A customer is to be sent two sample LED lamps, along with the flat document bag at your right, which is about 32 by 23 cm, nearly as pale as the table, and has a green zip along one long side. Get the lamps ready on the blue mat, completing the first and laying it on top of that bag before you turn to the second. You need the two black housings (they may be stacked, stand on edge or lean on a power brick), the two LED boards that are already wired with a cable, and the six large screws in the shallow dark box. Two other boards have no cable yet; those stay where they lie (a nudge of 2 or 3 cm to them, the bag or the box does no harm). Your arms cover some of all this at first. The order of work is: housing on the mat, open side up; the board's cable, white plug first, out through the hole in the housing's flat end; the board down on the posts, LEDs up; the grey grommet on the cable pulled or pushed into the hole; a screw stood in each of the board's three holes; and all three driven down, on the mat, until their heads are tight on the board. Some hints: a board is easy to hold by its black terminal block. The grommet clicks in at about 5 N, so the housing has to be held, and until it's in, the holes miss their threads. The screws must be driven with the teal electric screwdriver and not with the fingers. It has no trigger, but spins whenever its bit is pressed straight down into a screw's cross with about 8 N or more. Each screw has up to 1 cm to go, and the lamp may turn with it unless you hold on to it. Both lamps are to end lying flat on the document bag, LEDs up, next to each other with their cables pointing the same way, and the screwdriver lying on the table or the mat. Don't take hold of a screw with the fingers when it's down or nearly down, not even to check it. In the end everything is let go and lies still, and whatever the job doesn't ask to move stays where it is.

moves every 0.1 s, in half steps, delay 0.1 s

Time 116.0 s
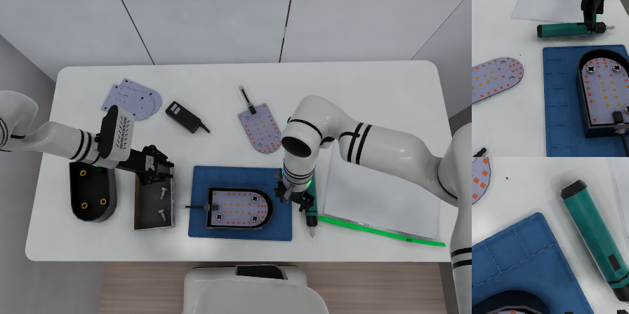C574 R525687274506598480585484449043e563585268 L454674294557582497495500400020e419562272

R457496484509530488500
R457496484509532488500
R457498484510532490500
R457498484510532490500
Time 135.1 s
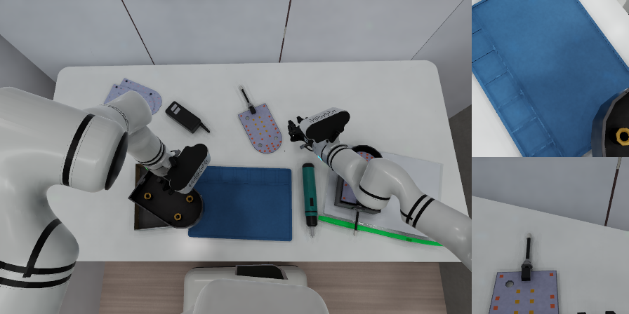C574 R533693332471568568592500539019e589610241 L463687289514599492447500415003e460559271

L560504497500480498498
L566506499500474498498
L562506499500480498498
L562506501500482500498
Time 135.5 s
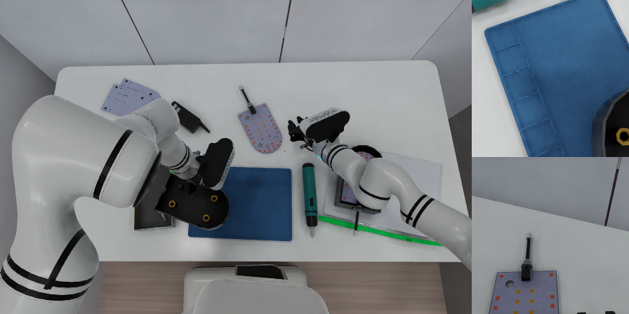C574 R533693332471568568592500539019e589610241 L476688288517598494464501407003e468560268

L568510501500476498498
L564508499500480498498
L556512499498482498498
L554516501500484498498
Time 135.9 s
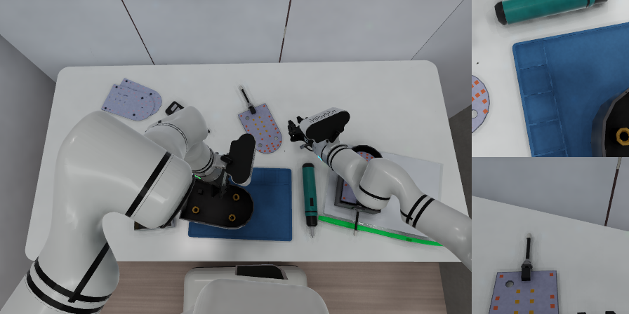C574 R533693332471568568592500539019e589610241 L488690288518598496481500402003e475563264

L546516498500486498498
L538512498500490498498
L526506501500494498498
L516510501
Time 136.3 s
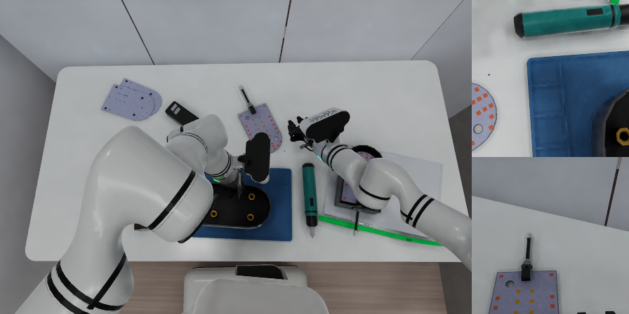C574 R533693332471568568592500539019e589610241 L496693288520598498491500400003e479567261

L510514500500498500498
L506516500
L506514502
L506514502500498500498
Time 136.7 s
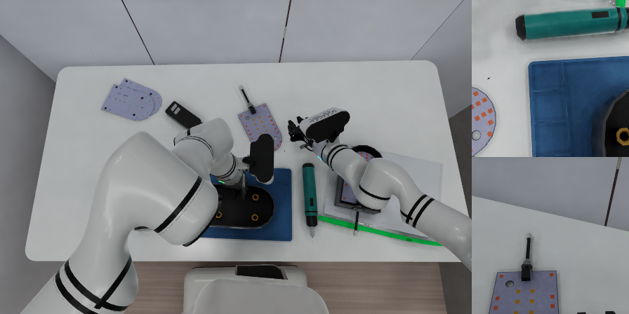C574 R533693332471568568592500539019e589610241 L498696288520598498492500400003e480570261

L504514500
L504514500500498500498e492508508
L504508500e490502510
L504500502
